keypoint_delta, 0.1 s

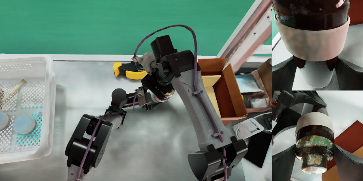R 114 614 300, -8 96 29, 67 -16 72, 68. L 108 722 325, 98 -7 19, 20 32 -93, 65. Camera 786, 0 90 43, 100 0 0

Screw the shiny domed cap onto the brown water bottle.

R502512507513486549485514448 L497510496492491537510519461
